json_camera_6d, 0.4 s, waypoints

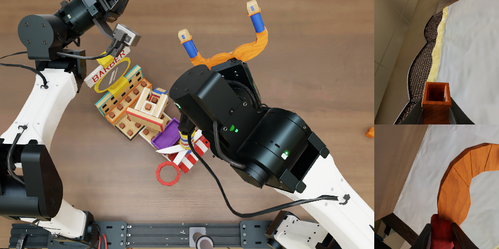R 79 -97 543, 12 -65 75, -44 -71 -55, 19. L -97 -263 561, 84 -51 -19, 9 -22 97, 19. Camera 896, 1 -29 -96
{"right": {"position": [0.079, -0.097, 0.543], "rotation": [-0.889, 0.267, 0.372, -0.443, -0.709, -0.550], "gripper": 0.019}, "left": {"position": [-0.097, -0.263, 0.561], "rotation": [0.539, 0.832, 0.134, 0.093, -0.217, 0.972], "gripper": 0.019}}

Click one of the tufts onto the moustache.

{"right": {"position": [0.080, -0.097, 0.545], "rotation": [-0.887, 0.258, 0.382, -0.443, -0.710, -0.548], "gripper": 0.000}, "left": {"position": [-0.059, -0.219, 0.507], "rotation": [0.446, 0.768, 0.460, 0.099, -0.553, 0.827], "gripper": 0.003}}
